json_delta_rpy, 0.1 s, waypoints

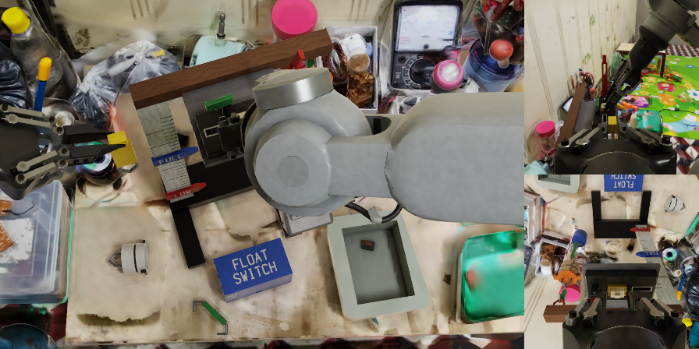R 472 -30 412, 50 15 -85, -28 96 0, 31. L 422 111 476, 25 -87 -42, -96 -28 0, 12. Camera 121 -30 1148, 36 -2 -93, -4 -100 0

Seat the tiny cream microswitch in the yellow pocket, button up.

{"right": {"position": {"x": -10.0, "y": 0.4, "z": 30.0}, "rotation": {"roll": -0.3, "pitch": 0.5, "yaw": -0.1}, "grip": 0.33}, "left": {"position": {"x": 0.9, "y": 0.3, "z": 0.6}, "rotation": {"roll": 0.1, "pitch": -0.2, "yaw": 0.3}, "grip": 0.00}}
